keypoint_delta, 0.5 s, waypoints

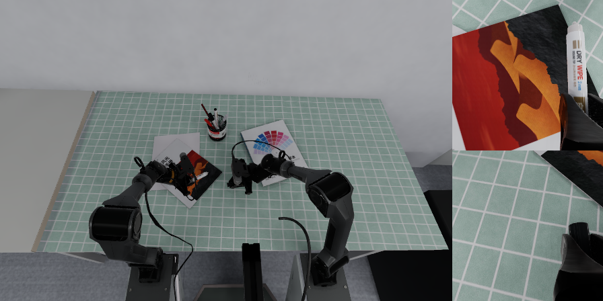R 22 893 385, -64 76 -12, -17 2 99, 16. L -147 881 391, 45 86 24, 50 -2 -87, 14. Camera 949, 0 86 52, 100 0 0

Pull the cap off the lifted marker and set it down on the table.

R496541498496500524503500492 L491549506491499525502498498
